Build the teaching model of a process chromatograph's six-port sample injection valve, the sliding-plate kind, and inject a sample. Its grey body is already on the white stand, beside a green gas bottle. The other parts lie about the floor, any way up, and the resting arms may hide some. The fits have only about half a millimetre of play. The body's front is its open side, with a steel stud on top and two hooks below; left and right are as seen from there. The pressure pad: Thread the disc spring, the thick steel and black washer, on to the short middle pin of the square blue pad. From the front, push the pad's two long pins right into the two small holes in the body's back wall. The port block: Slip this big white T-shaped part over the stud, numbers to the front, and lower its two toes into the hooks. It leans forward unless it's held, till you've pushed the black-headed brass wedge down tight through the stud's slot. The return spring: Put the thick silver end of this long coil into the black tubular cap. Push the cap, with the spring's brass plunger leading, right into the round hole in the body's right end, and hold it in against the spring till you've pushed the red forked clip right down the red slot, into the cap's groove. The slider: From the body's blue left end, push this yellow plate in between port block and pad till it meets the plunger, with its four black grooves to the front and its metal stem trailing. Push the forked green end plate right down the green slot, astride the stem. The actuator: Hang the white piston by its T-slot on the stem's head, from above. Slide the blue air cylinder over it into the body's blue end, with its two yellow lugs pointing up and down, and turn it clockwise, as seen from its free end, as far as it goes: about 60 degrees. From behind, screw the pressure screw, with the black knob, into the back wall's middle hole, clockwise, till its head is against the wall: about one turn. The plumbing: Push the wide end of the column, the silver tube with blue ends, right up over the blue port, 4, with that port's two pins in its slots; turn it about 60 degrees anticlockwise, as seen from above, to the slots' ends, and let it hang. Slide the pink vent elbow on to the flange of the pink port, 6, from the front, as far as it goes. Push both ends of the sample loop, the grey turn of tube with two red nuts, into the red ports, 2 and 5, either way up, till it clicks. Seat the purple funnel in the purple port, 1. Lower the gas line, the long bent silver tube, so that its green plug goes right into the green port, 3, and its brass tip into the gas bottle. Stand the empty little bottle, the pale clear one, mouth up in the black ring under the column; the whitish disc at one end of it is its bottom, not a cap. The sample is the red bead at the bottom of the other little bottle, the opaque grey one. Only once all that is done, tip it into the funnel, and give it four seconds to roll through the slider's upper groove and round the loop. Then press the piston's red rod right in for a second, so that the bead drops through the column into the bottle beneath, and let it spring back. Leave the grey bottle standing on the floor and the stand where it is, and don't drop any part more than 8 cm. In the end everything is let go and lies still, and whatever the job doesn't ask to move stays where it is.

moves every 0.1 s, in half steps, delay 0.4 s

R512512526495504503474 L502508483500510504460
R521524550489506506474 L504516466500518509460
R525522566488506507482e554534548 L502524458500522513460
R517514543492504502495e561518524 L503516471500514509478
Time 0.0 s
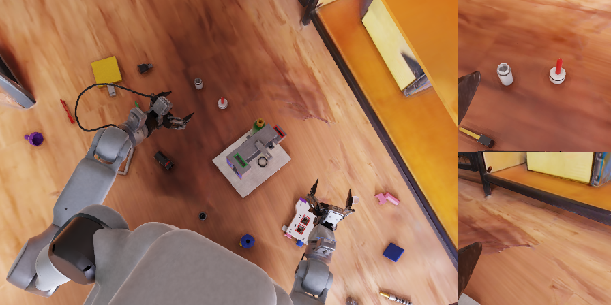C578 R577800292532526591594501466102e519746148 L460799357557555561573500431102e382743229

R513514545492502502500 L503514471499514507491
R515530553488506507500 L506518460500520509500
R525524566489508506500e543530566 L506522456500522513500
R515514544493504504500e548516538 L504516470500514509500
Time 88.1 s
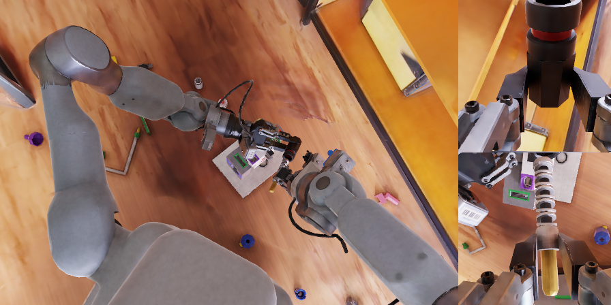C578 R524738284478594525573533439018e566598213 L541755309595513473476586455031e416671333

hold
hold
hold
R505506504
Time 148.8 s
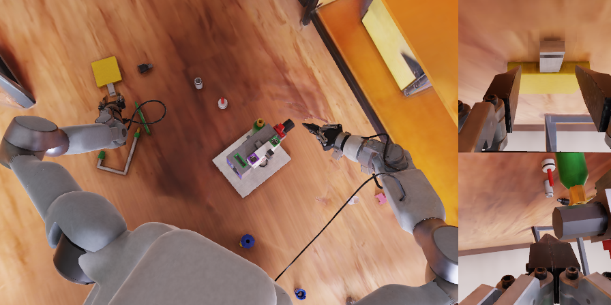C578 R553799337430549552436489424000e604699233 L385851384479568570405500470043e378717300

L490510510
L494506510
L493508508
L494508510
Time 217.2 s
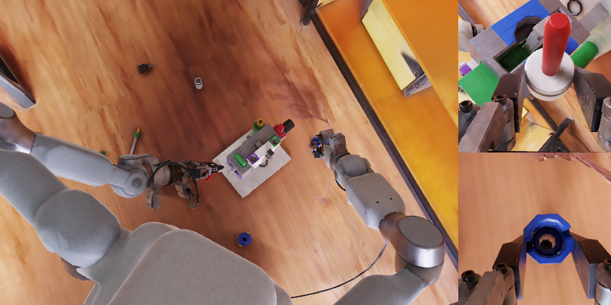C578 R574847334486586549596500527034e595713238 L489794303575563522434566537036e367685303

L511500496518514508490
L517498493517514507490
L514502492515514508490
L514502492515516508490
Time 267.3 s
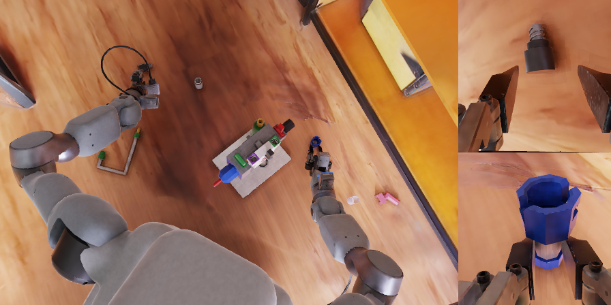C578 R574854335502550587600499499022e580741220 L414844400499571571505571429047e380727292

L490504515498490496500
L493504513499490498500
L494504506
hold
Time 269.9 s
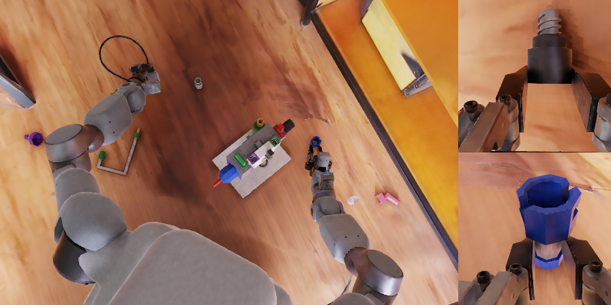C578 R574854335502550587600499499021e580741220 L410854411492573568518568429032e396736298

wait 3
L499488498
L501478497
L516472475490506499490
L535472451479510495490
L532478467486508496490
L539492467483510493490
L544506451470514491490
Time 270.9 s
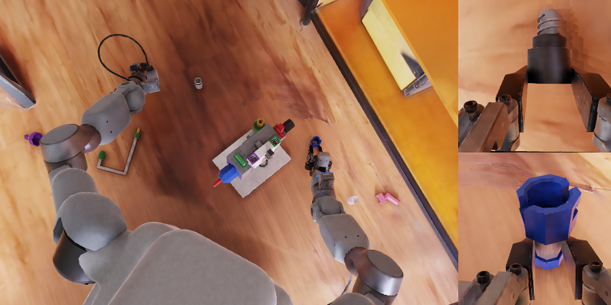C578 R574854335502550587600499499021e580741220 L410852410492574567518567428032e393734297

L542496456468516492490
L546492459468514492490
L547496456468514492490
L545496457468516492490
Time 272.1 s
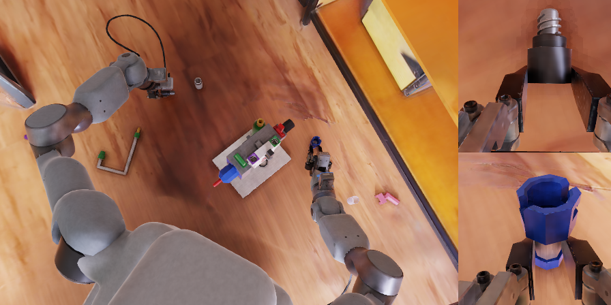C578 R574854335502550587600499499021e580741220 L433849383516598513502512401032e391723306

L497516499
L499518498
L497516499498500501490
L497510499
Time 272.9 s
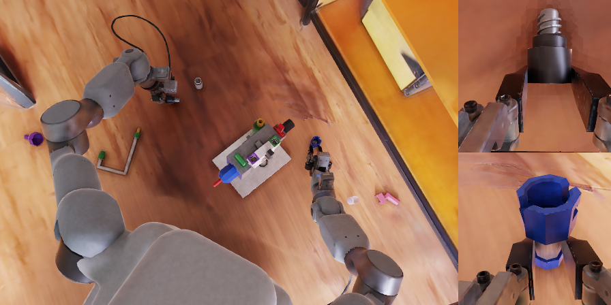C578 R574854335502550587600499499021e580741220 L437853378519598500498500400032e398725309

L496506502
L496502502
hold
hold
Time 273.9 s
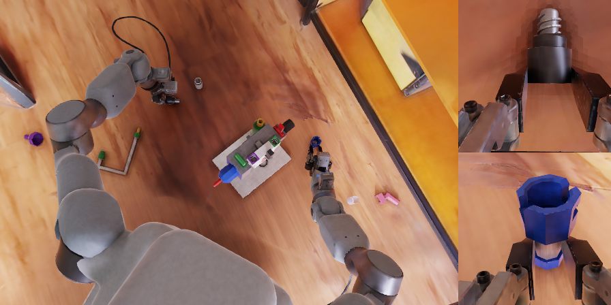C578 R574854335502550587600499499021e580741220 L437855378519598500497500400032e400726309

hold
hold
L500500500514504501500
L502500504530508500500
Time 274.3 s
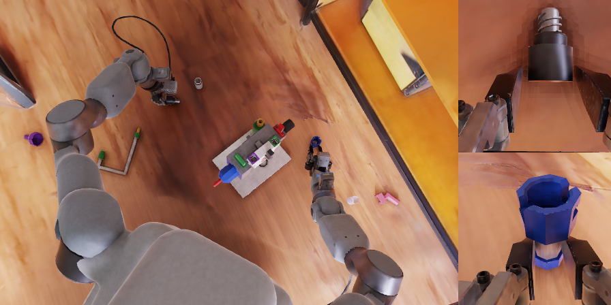C578 R574854335502550587600499499021e580741220 L437855378519598500497500400041e399726309

L506500490531512499500
L510500485530512497500
L511500487530512497500
L505500488531512499500
L506500490533512498500
L505500488531510499500
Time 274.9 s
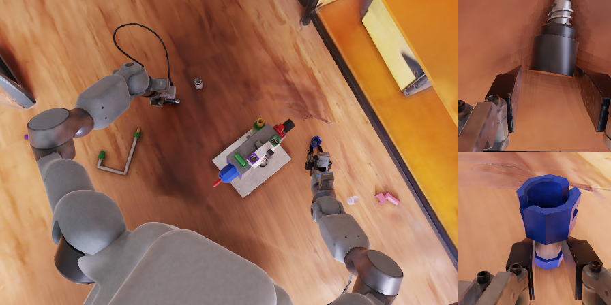C578 R574854335502550587600499499021e580741220 L436854380519596519493521402041e389725303

L502502487531510499500
L503502489531510499500
L500504487531510499500
L500504488531510499500
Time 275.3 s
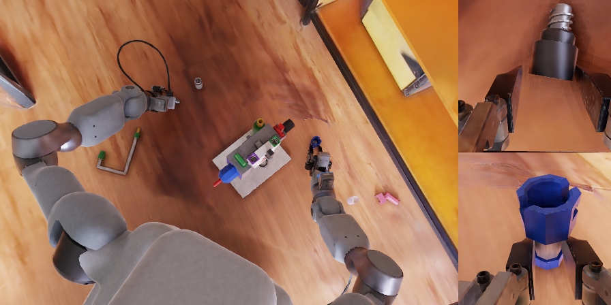C578 R574854335502550587600499499021e580741220 L437854381522588541486545412041e381724297

L501510486516506500500
L497510490
hold
hold
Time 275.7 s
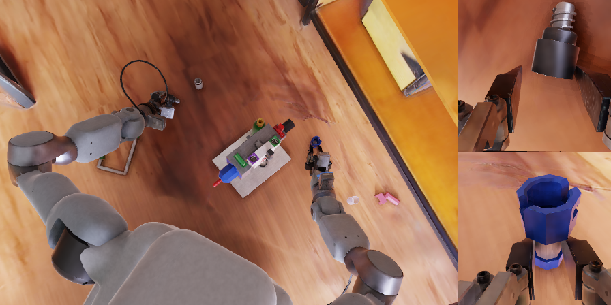C578 R574854335502550587600499499021e580741220 L437852381527575561480566427041e378725292

hold
L501502506499506503500
L506504511501512506500
L504504511500510504500
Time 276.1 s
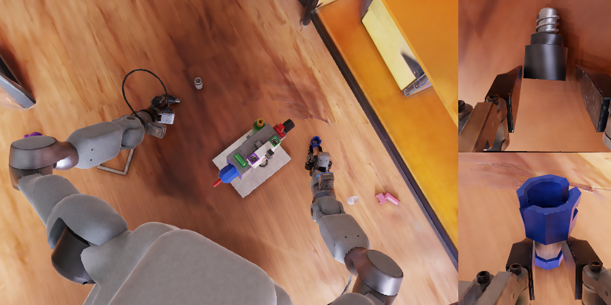C578 R574854335502550587600499499021e580741220 L437853379528573563479568430041e378727290

L504504503499504503460
L502502499500500500460
L504502498500500500469
L505502497500500500469
L504502498500500500469
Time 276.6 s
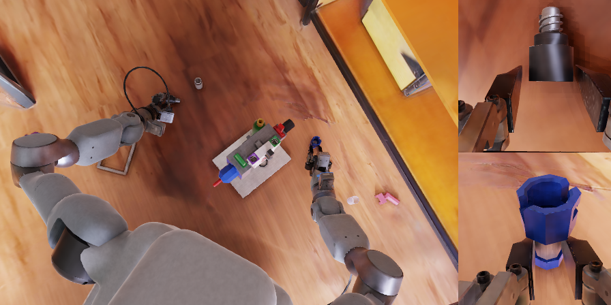C578 R574854335502550587600499499021e580741220 L437854381529573561473568432037e379727291

L503502496
L503502496
L504502498
L504502498
L503502496
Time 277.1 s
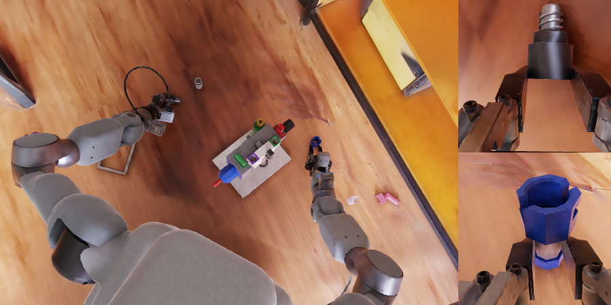C578 R574854335502550587600499499021e580741220 L437854381529573562473568432032e379726292

L503502496
L504502498
L504502498
L503502496
L503502496
L504502498
L504502498
L503502496
L503492496
L504480498
L510446493496502500490
L518420488491504500490
L544426481485510501490
L567448468478512501490
L563466473482510501490
L554468473481512503490
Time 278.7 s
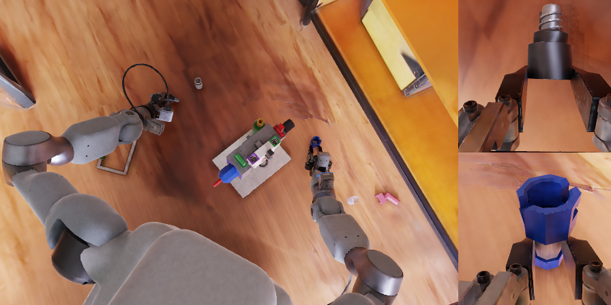C578 R574854335502550587600499499021e580741220 L437847380528575560471566430032e376722292

L554468466478514505490
L550466479483510502490
L552466478483510502490
L555468468477512503490
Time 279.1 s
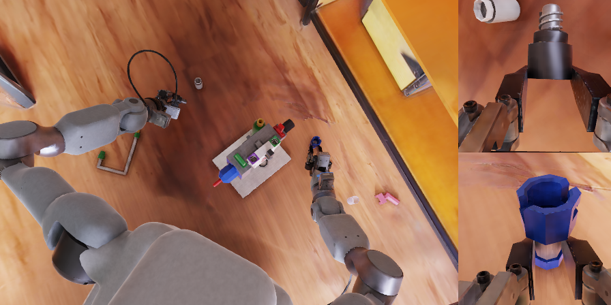C578 R574854335502550587600499499021e580741220 L446838374529584546465554424032e373714296

L556468477480512502490
L554468478480512502490
L553468469478512505490e528514519
L549470478483508502490e526516515
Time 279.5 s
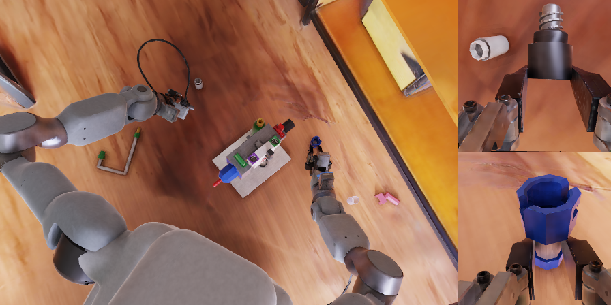C578 R574854335502550587600499499021e580741220 L455833367528591530457540419032e375712299

L553468480483508502490
L553466471478512505490
L554468478482510501490
L546470480481510503490
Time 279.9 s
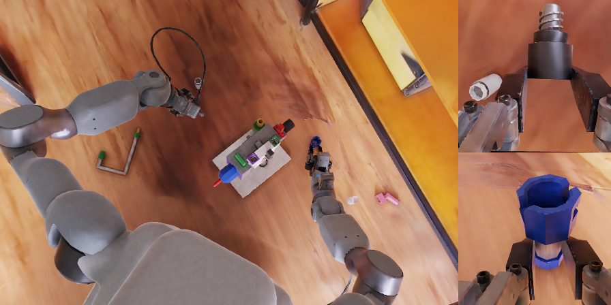C578 R574854335502550587600499499021e580741220 L465827361527595513449526418032e379713304

L547470470476512506490
L552470478483510502490
L546472480481510503490
L547470470476512506490
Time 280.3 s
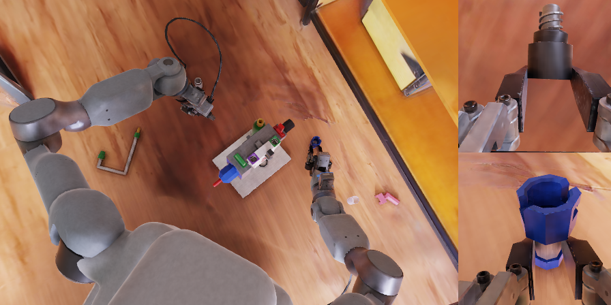C578 R574854335502550587600499499021e580741220 L474821355524597498443512419032e387715308

L548472479481508503490
L544472481481508503490
L539474476480510504490
L547474477483510502490e559478534
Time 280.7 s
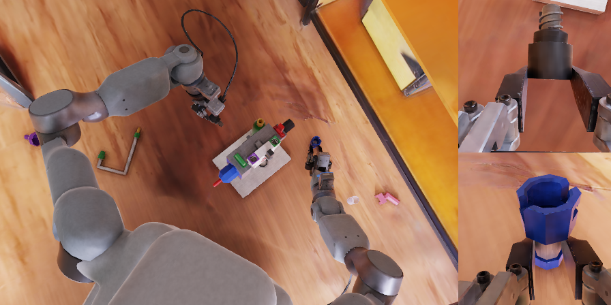C578 R574854335502550587600499499021e580741220 L483816348520596480436497423032e397717314

L524486489490504503490e534468529
L512490498493504504490
L516488491490506503490
L525486487490506503490
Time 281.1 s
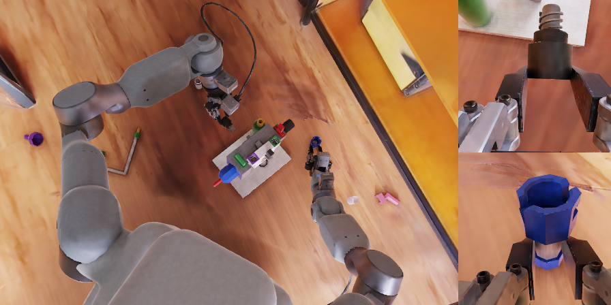C578 R574854335502550587600499499021e580741220 L492810342516592465431485429032e409718319

L519488489492504502490e529472520
L514490492494502501490e521464523
L504494500497504504490
L509494495496504502490
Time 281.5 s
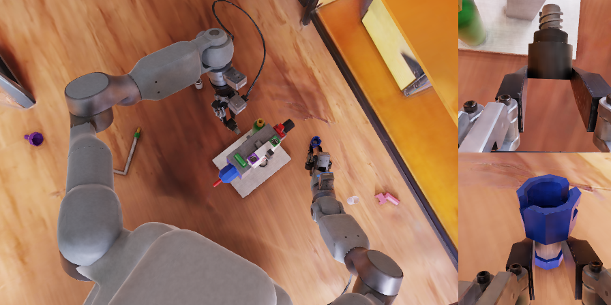C578 R574854335502550587600499499021e580741220 L496808340512590458429478433032e416714323

L511492492494504501490
L512492493494502501490e524472514
L510496497e515472515
L497500506
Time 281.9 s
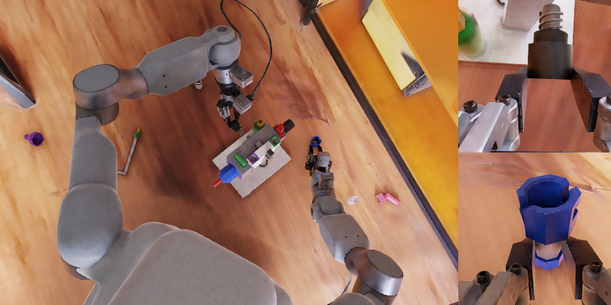C578 R574854335502550587600499499021e580741220 L499806338510588454428475436032e420710326

hold
hold
hold
hold
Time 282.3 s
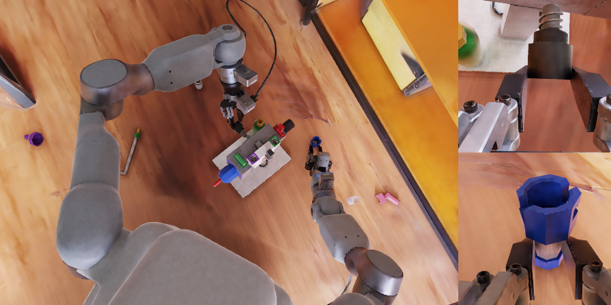C578 R574854335502550587600499499021e580741220 L501805337509587451427472437032e424707328

hold
L503498496
L505498493
L508498489
L508500489e503476510
L506500490499498498490e504470511
L499500494
L497500495
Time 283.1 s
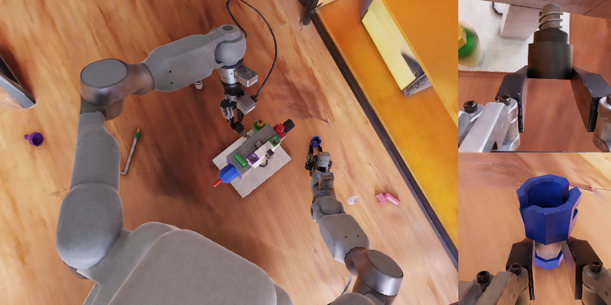C578 R574854335502550587600499499021e580741220 L501804337509587451427472437032e424706328

L500500496
hold
hold
hold
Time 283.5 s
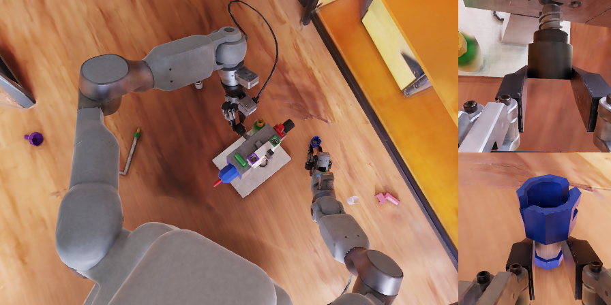C578 R574854335502550587600499499021e580741220 L502804335510587451428473437032e424703329

hold
L502500499497500504490
L504500495497500506490
L506500494497500506490
L504500495497500506490e527480508
L503500496493500508490e537476509
L502500499492500511490
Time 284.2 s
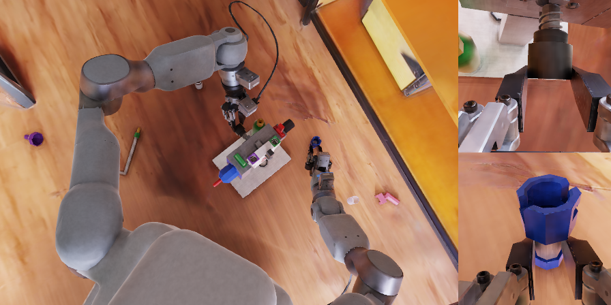C578 R574854335502550587600499499021e580741220 L503804335509586450428471437032e425703330

L503500496492500511490
L506500494492500511490
L507500492495500507490e538486502
L509500491e525478504
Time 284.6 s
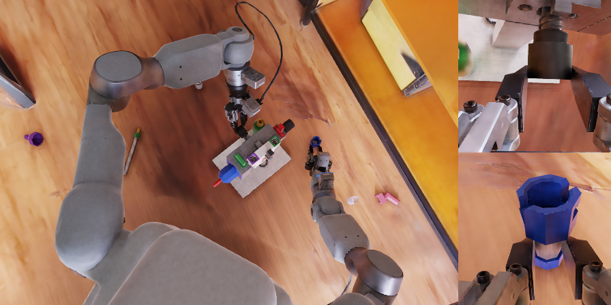C578 R574854335502550587600499499021e580741220 L503804333504585447430465438032e432700331

L509500488
L511500487
L511500487
L509500488e512492500
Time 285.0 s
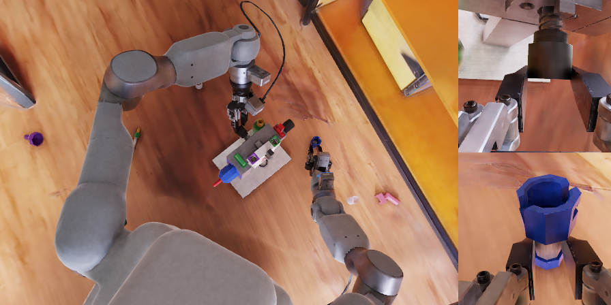C578 R574854335502550587600499499021e580741220 L503804333499583444433458439032e438700331

L509500488e512492500
L509500488
L509500488
L511500487
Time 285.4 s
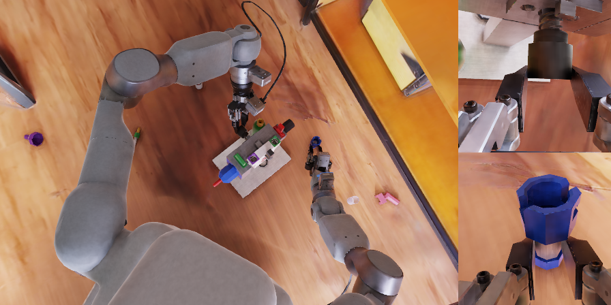C578 R574854335502550587600499499021e580741220 L504804333499583444433458439032e439698331

L509500488
L509500488
L509500488
L509500488
L509500488
L509500488
L509500488
L507500492
L504502495
L503502496
L504502498498500496490
L503502496e506480503
L502502495e507476505
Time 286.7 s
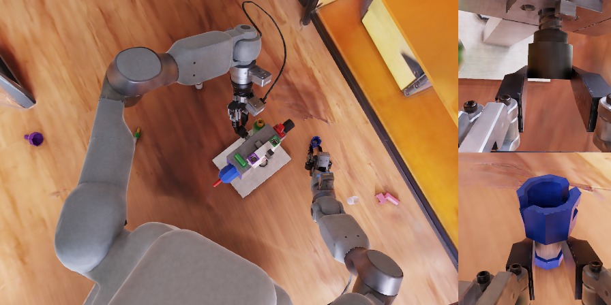C578 R574854335502550587600499499021e580741220 L504804333499583444433458439032e440696332

L500500496
L502498495
L504498495
L507500496e513486502
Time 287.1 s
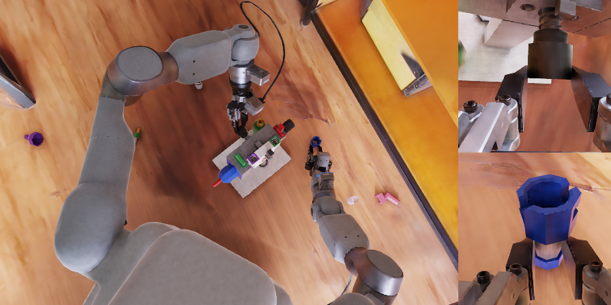C578 R574854335502550587600499499021e580741220 L504804333500582443432459439032e440695332

L506500494e515482503
L505500493
L509500491
L509500488
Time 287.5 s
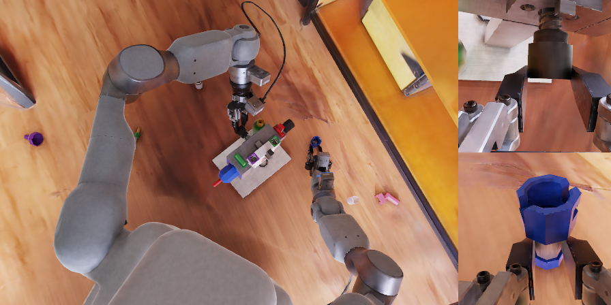C578 R574854335502550587600499499021e580741220 L504804333500583444432459439032e441693332

L511500487
L512500484e513484502
L510500485e512486500
L511500487
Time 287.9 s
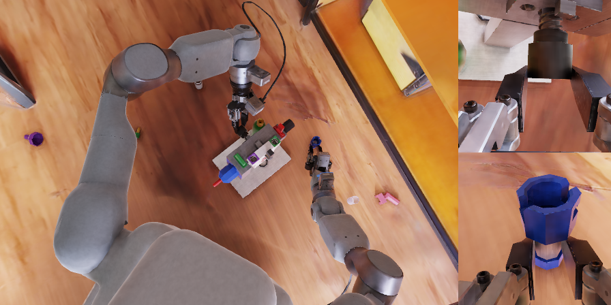C578 R574854335502550587600499499021e580741220 L504804333500583444432459439032e443691333

L513500486
L510502485
L511500487
L513500486
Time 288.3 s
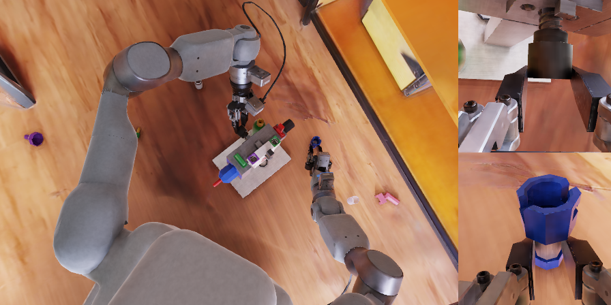C578 R574854335502550587600499499021e580741220 L504804333500583444433459439032e444689333

L513500486
L511500487
L511500487
L513500486
L513500486
L511500487
L511500487
L509500491
L506500494
L503500496
L500500500
hold
L498498501e512486500
Le514482501
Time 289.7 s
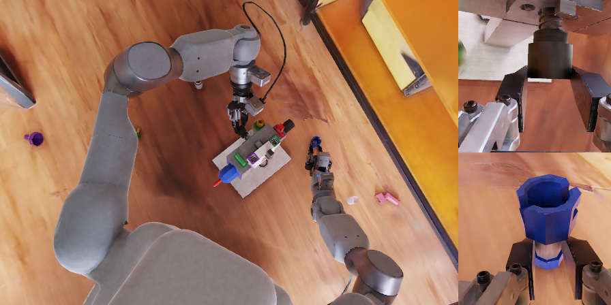C578 R574854335502550587600499499021e580741220 L504804333500583444432459439032e444689333

L500498500
hold
L500500500
L502500499
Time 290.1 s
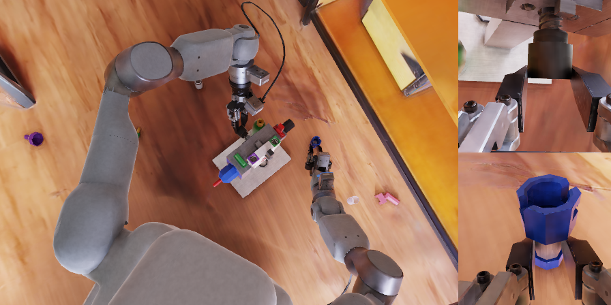C578 R574854335502550587600499499021e580741220 L504804333501582443432459439032e445689333

L501500497
L501500497e510486501
L501500497e512484500
hold
hold
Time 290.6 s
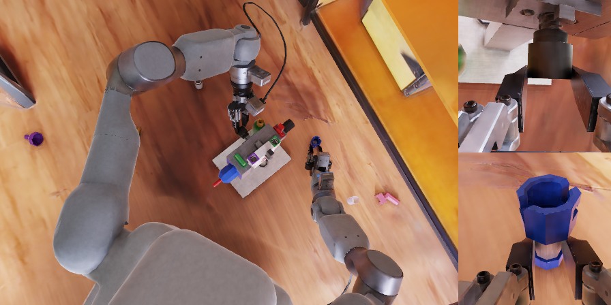C578 R574854335502550587600499499021e580741220 L504804332500582443432459440032e446687333

hold
hold
hold
L501500497
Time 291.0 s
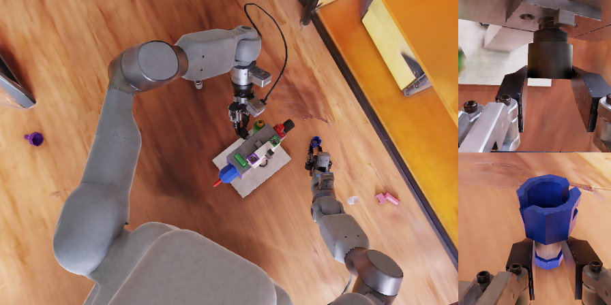C578 R574854335502550587600499499021e580741220 L505804332500583443432459440032e448686333

hold
L503500496
L503500494
L503500494
L503500494e511492499
L503500494e511492499
L504500495
L503502494
L503502494
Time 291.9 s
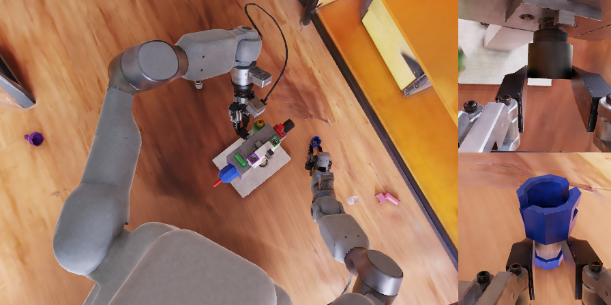C578 R574854335502550587600499499021e580741220 L505804332500583444432459439032e448685333

L503500494
L503500494
L503500494
L503500494
L503502494
L503502494
L504500495
L504500495
L504502495508500489490
L504502498515500478490
L504500495520502473490
L504498495521502475490
L504498495521500475490
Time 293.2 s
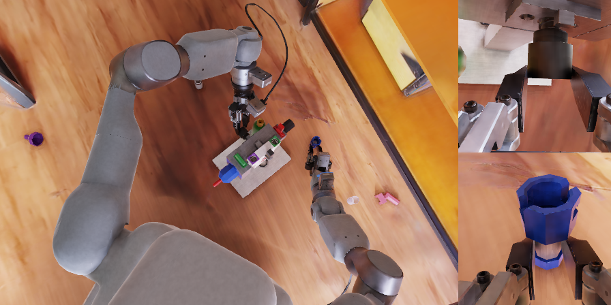C578 R574854335502550587600499499021e580741220 L505804332501583445431460439032e447683333

L504498495520500473490
L504498495520500473490
L504498495520500473490
L505496497520500473490e428502489
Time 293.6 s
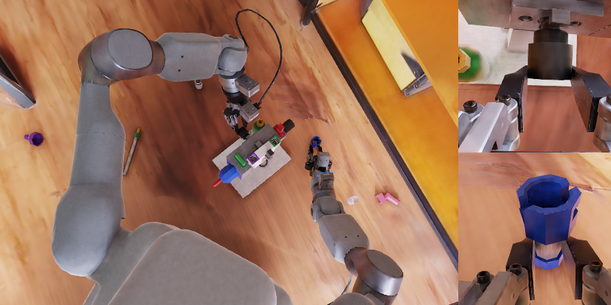C578 R574854335502550587600499499021e580741220 L505805332516589457426482435032e434676334

L504496495520500473490e429508486
L504496495520500473490
L503496496520500473490
L503496496520500473490
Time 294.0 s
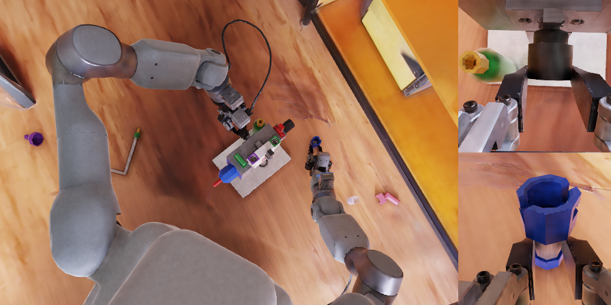C578 R574854335502550587600499499021e580741220 L506805333533590471425506434032e420673333

L503496496518500474490
L503496496518500474490
L503498496520500473490
L503498496520500473490e455530479
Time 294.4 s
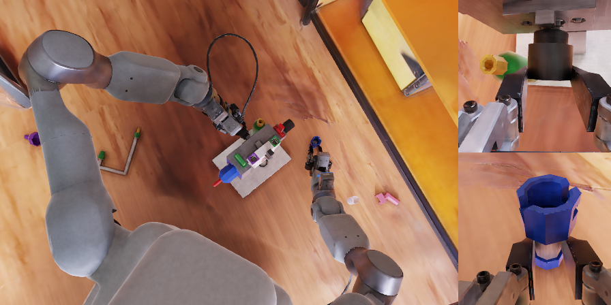C578 R574854335502550587600499499021e580741220 L506804333550585485428531437032e407675330

L503496496518500474490e459532479
L503496496518500474490
L503496496521500475490
L501498497521500475490
